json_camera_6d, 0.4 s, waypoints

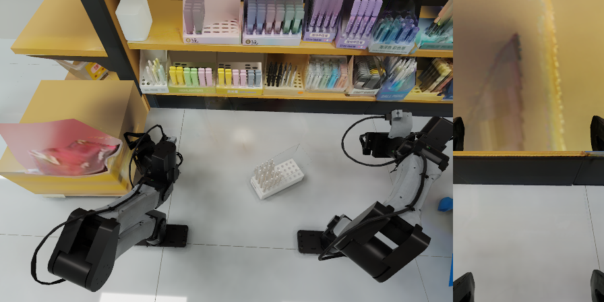R 457 -39 780, 0 -32 95, 100 0 0, 84. L -303 -17 822, -76 -49 43, -1 67 74, 90. Camera 857, 0 -50 -87
{"right": {"position": [0.457, -0.039, 0.780], "rotation": [-0.001, -0.948, -0.319, 1.000, -0.002, 0.004], "gripper": 0.084}, "left": {"position": [-0.303, -0.017, 0.822], "rotation": [0.647, -0.560, 0.517, -0.011, 0.671, 0.741], "gripper": 0.090}}

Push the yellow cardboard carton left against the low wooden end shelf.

{"right": {"position": [0.457, -0.040, 0.780], "rotation": [-0.001, -0.948, -0.319, 1.000, -0.003, 0.005], "gripper": 0.084}, "left": {"position": [-0.315, -0.022, 0.814], "rotation": [0.623, -0.607, 0.493, -0.003, 0.629, 0.778], "gripper": 0.090}}
